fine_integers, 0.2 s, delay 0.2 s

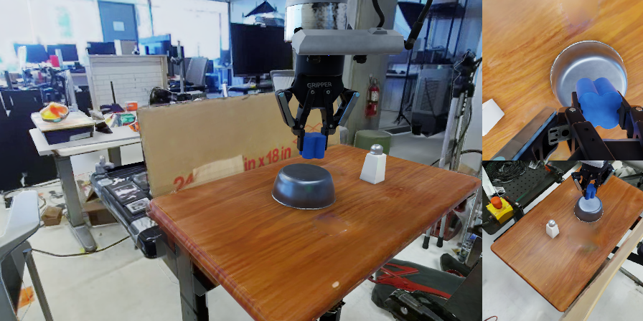R 580 34 103, 0 1 -100, 53 85 1, 38. Camera 265 417 245, 76 -56 -34, -59 -81 0
57975,3399,10321,-8581,-30179,-153,3776

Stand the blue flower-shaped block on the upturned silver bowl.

59026,3729,9310,-8839,-30141,20,17
